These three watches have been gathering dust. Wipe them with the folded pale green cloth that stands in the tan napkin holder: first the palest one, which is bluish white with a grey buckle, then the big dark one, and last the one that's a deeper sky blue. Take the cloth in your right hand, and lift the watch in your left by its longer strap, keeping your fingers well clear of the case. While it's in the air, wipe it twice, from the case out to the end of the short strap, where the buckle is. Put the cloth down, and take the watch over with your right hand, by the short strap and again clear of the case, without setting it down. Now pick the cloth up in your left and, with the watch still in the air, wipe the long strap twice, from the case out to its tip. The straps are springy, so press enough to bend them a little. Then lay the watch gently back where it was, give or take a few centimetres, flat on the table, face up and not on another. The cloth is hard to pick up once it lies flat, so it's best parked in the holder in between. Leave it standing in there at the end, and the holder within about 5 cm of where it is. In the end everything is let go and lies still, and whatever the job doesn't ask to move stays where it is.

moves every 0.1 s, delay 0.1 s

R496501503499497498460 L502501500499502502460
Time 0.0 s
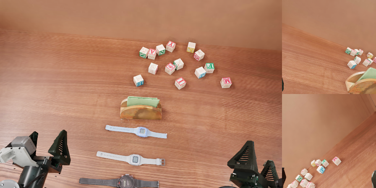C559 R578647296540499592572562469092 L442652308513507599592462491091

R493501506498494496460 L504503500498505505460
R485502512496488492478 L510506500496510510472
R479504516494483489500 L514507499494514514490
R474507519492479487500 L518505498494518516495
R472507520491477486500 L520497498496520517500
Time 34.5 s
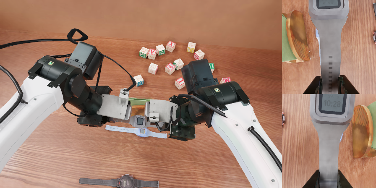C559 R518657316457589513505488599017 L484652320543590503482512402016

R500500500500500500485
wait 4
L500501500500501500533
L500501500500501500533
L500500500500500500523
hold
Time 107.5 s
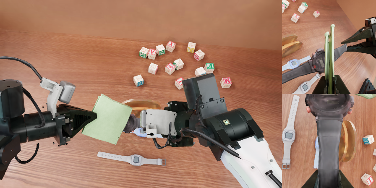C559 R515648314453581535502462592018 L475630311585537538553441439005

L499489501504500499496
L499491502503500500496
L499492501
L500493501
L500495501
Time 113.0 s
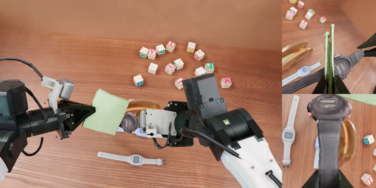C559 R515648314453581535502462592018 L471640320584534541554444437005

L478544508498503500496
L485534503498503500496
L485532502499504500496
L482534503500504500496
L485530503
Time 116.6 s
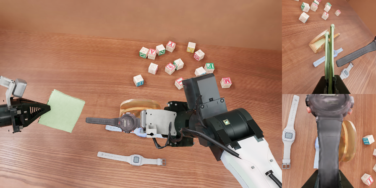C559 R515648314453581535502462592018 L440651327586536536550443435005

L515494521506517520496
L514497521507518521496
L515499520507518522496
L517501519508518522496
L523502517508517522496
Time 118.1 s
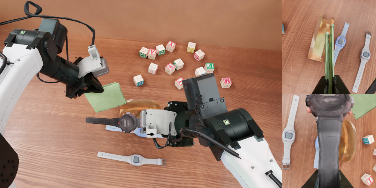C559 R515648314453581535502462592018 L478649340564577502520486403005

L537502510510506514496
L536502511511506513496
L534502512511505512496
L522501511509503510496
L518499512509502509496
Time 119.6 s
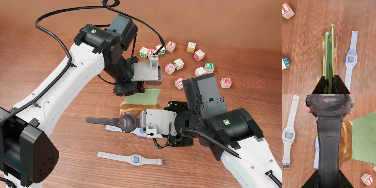C559 R515648314453581535502462592018 L504652342547588504499505400005

L502497506504499503496
L501496506504498503496
L501497506504498502496
L501496507504498502496
L501496506504498502496
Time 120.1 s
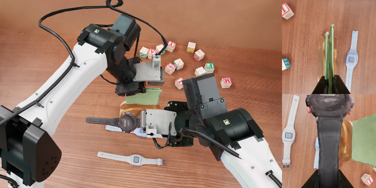C559 R515648314453581535502462592018 L505652342545589505499506400005

L501496505503498501496
L501498504
L501498503
L501499502
hold
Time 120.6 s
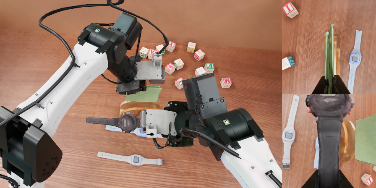C559 R515648314453581535502462592018 L505651344544589508500508400005

hold
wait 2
L498510497498500501496
L497520494495499501496
L496531496492499502496
L497535499491499501496
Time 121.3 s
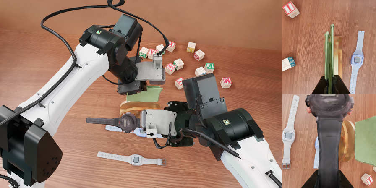C559 R515648314453581535502462592018 L505655344543590507501507400005

L498538501491499501496
L497543497490500501496
L495543495491499500496
L495540496492499499496
L495533495493499499496
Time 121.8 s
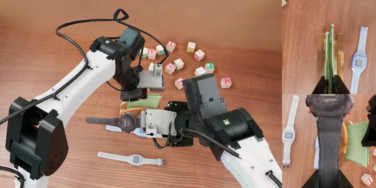C559 R515648314453581535502462592018 L506667345542591502501502400005

L496527495494500499496
L495518495495500499496
L495511495495500499496
L495508495496500499540
L495507496496500499540
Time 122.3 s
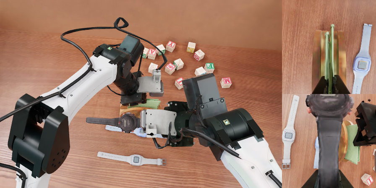C559 R515648314453581535502462592018 L506674345542591500501500400012

L495508496496500499529
L495507496496500499506
L496507496496500500500
L498504497
L500503497
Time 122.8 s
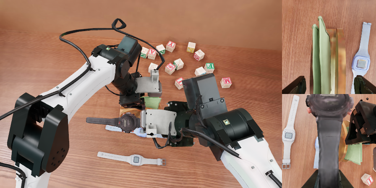C559 R515648314453581535502462592018 L505675344543590498502497400047

L500501498
L497488500501500499500
L494477502502500499500
R498505492496500500490 L483468507503501499495
R496512483493500500490 L475459513506501499495
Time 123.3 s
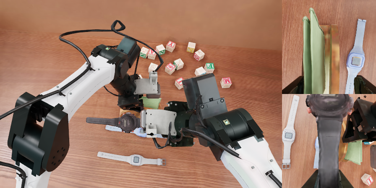C559 R515648313453581535502462592018 L503675342542591493502492400047

R496512483493500500490 L481461516509501498500
R495519474489500500490 L477469517509502499500
R495527465485500500490 L473474515509503500500
R493533458482500501490 L466477519509503501500
R494525469486501501490 L474478517510503500500
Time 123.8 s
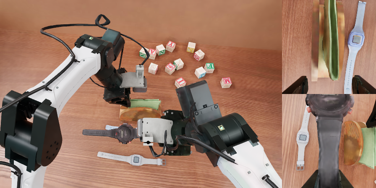C559 R513652306453585526501471596018 L492672345540591492503490401044

R494524468486501501490 L473480517510503501500
R494525465485501501490 L469483516509504503500
R493531458482501501490 L461485518508503504500
R495534459482501499490 L456487522509503505500
R498537462483502497490 L456491522509503505500
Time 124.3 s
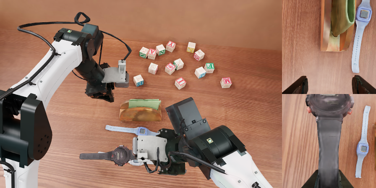C559 R510662293454588510500489599018 L476670350539592494502493400044

R501538465484502495490 L457496520507504506500
R504539474488502492490 L472497515506504505500
R506540483492502488490 L485497511505504504500
R510545490494502484490 L495495508505503503500
R515549492495502481490 L499493507505503503500
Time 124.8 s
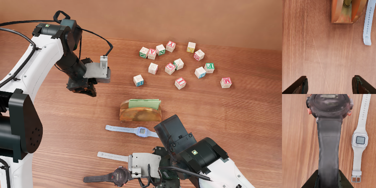C559 R509673285460592501500500600018 L465671353536593496501495400044

R518549494496502480490 L500493507504502503500
R520548494496501479490 L500493507504502503500
R520547494497501479490 L499495505503501502500
R521547493497501479490 L499498502
R519540493498501482490
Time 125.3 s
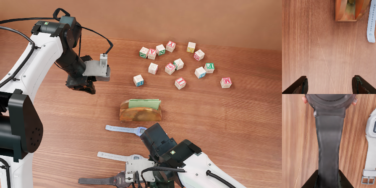C559 R513690285482598499500502600018 L464670355534594498499498400044

R518533494498501484490
R516527494499501487490
R515525494499501488490
R514520493498501490490
R514515492497501492490
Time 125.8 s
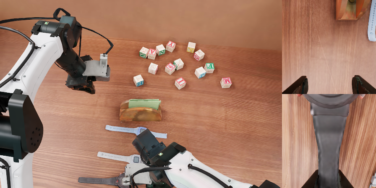C559 R514697285492600499500501600018 L464669355534594499499499400044

R512512492498501493490
R511511492498501494490
R511511492498501494523
R511511492497501495523
R509509493498500496517
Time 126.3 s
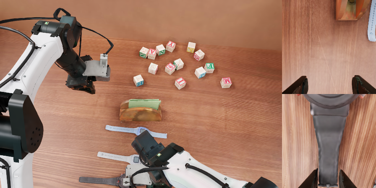C559 R516699284496600499502501600039 L464669355534594499499499400044

R506506495499500497500
R503503498
hold
R499490501
R498479503501500501500
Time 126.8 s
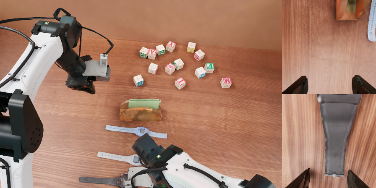C559 R518700283499600498502502600039 L464669355534594499499499400044

R496478505
R491472512505500505500
R491470512505500505500
R492470511504500504500
R492472511505500504500
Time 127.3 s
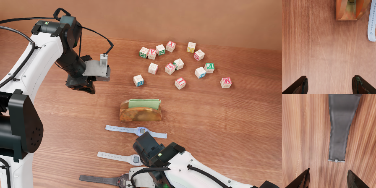C559 R519694282501600495502505600039 L464669355534594499499499400044

R492475511505500504500
R493477510504500504500
R493478509504500504500
R493478509504500504500
R493477509504500504500
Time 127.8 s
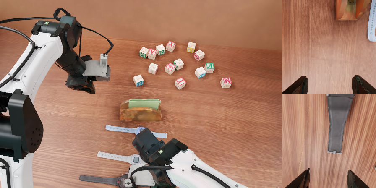C559 R519691282501600495502505600039 L464669355534594499499499400044

R493479510505500504500
R493482510505500504500
R494485509504500504500
R494486508504500503500
R494486508504500503500
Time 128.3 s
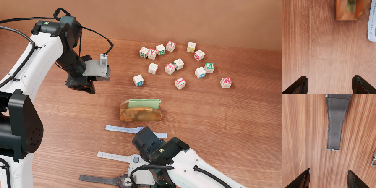C559 R518689283500600496502504600039 L464669355534594499499499400044

R494486508504500503500
R495489507503500503500
R497493503
R499498501
hold
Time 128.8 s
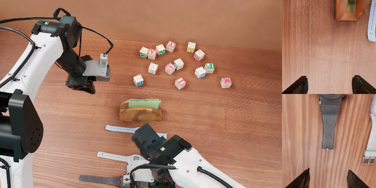C559 R517685284498600499502501600039 L465669355534594499499499400044

hold
R499495511500500503509
R498491522500500506509
R496488533500499509505
R495490535498497510500
R494493535496496510500
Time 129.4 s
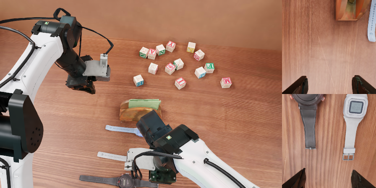C559 R516680293491600503504497600048 L465669355534594498499499400044

R495498523495496508500
R494498523496495509500 L500501498500500501493
R493496526495495510500 L499502496500500501493
R493494535496496511500 L499503493
R493498526497496509500 L497503491
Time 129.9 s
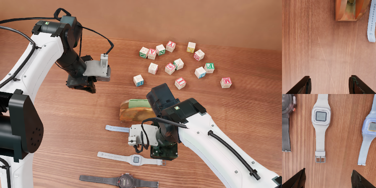C559 R515674309480598503503498600048 L465670355534594497499498400037

R493498525496496510500 L496503487501501504500
R492496527496496511500 L495501483502501505500
R492494537497497512500 L494501478502501507500
R493499526497497510500 L493498484503501506500
R493499526496497510500 L491500483503500507500
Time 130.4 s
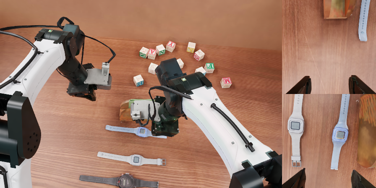C559 R513669322470595503502498600048 L465673349531595495497496400037

R493498528495497511500 L490504480503500508500
R492496536497497513500 L489505475502500509500
R493500528497497511500 L490503480502500508500
R493501522497497510500 L490502484502499507500
R493502519496497509500 L490502486502499507500
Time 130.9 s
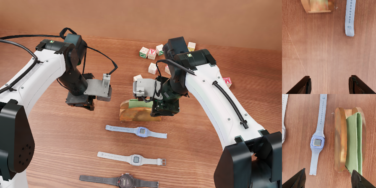C559 R511665334460592502501498600048 L464675342525597496495497400037

R494503519497498509500 L491502486502499506500
R495506517497498508500 L492501488502499506500
R496507513496498507500 L492500490502499505500
R496508510496498506500 L492500491502499505500
R497509509496498505500 L492500492502499505500
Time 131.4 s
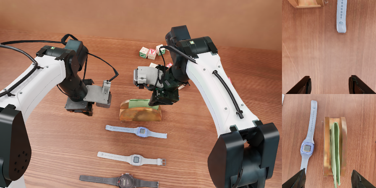C559 R510661341454589501500498600048 L463677338522598495494497400037

R497509509496499505500 L493500492502499505500
R497510510497499505500 L493500492502499504500
R498510509496499505500 L493500492502498504500
R498512506496499504500 L493499494502498504500
R499513504496499504500 L493499495502498504500
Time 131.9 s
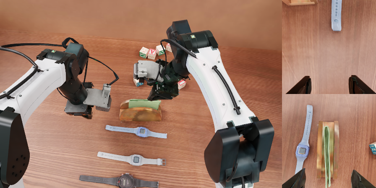C559 R509660345451587501499498600048 L463677336520598495493497400037

R499513502496499503500 L494498497502498503500
R499513502496499503500 L494498497502498503500
R499513501496499503500 L494498497502499503500
R499514501496499503500 L494498497502499503500
R500513500496500502500 L495498498502499502500
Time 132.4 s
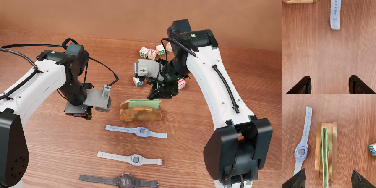C559 R509660345449586500499499600048 L462677335518598496494497400037

R500508500 L497499499
R499503499 L498501499
hold
hold
R500502499
